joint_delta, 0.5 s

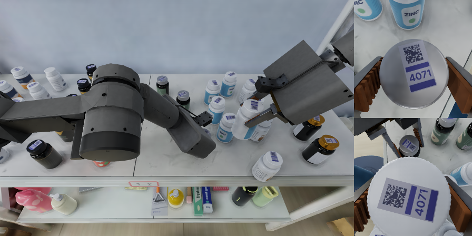R joints 39 51 -78 128 81 -42, 441 -157 182, 4 57 -82, 100 -8 0, 50. L joints -35 92 -83 -91 60 -31, 443 -65 83, 29 -49 -82, -86 -51 0, 48. Base. Head 0 49. Camera 185 1 453, 66 0 -75, 1 -100 0

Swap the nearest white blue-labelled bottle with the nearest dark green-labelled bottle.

R500500495499497502487 L524500493527498494514 B500500500
